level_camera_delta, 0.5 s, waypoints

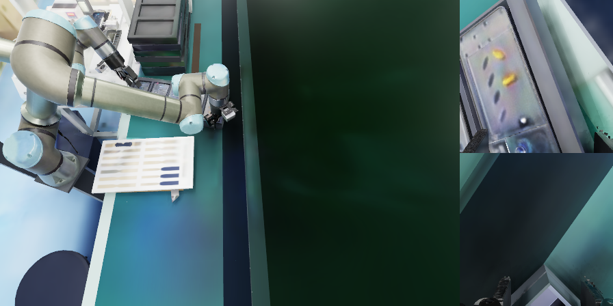R -37 906 573, 0 100 0, -82 0 -58, 61. L -445 891 768, 43 85 -30, -70 53 48, 88. Camera 915, 1 91 42, 100 -1 0

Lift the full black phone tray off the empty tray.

R499495500500500500483 L501499500500500500500
